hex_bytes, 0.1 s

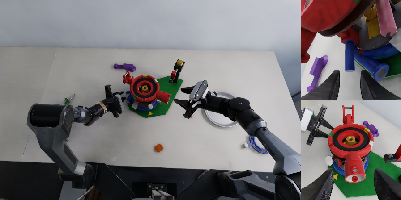R 120 639 315, -73 49 47, 54 0 84, 51. L -143 793 392, 54 49 68, 19 72 -67, 25. Camera 871, 0 91 42, 100 0 0

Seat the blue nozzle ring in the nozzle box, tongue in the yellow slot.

8008008008008008007C87FF8027FC800800800BEC
